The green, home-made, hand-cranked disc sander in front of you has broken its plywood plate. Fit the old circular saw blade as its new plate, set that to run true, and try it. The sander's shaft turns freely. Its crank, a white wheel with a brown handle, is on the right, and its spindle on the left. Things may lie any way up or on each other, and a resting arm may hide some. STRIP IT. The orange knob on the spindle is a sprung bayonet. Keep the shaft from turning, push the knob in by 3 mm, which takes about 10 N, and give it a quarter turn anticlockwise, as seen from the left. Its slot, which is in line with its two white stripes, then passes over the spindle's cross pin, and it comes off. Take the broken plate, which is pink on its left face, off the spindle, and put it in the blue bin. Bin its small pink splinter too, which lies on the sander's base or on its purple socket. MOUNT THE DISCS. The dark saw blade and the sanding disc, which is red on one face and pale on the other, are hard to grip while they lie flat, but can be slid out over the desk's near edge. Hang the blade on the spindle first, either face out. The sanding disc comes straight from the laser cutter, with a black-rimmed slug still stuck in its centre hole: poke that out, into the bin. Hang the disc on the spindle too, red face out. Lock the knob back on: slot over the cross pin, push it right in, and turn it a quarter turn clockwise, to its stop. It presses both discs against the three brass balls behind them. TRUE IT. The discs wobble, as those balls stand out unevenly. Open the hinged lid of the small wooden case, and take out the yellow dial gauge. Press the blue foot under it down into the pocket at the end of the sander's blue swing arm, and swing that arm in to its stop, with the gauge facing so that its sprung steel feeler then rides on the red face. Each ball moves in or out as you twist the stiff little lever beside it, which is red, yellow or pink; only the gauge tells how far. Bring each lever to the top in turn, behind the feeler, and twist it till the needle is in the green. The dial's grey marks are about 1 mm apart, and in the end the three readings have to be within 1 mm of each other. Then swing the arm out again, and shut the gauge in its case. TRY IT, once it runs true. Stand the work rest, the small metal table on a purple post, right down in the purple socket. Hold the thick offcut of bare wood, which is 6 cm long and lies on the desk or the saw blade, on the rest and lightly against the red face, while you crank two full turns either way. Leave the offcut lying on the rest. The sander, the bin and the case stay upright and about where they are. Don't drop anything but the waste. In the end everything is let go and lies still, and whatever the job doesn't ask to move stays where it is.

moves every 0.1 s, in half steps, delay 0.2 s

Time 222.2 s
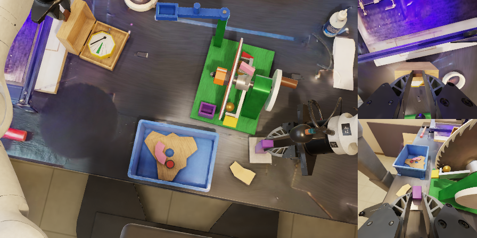C576 R547739293429571501500499600018e614667220 L434738371504600499538500592024e416668295

R500492502 L531496485513504533490
L531496485513502533490
L531498485513502533490
L533500487511504533490
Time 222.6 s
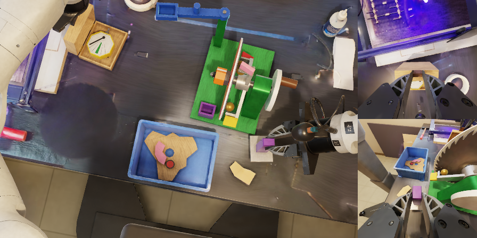C576 R547736293429571501500498600018e615666220 L439737368480597509538499592024e415667294

L533502487512504535490
L521500492506504521490
L517502492506504517490
L517504490508500519490e536472518
